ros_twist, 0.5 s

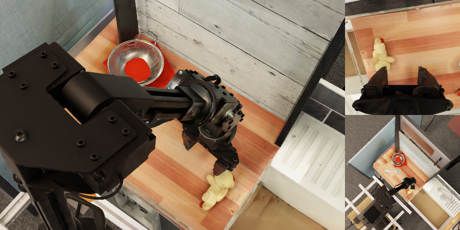R 225 -32 53, 0 1 -100, 14 99 1, 50. Camera 0 -132 660, 36 26 -89, 59 -81 0

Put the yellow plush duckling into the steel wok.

twist: {linear: {x: -0.028, y: -0.050, z: -0.026}, angular: {x: 0.00, y: 0.00, z: 0.00}}
gripper: {position: 0.051}
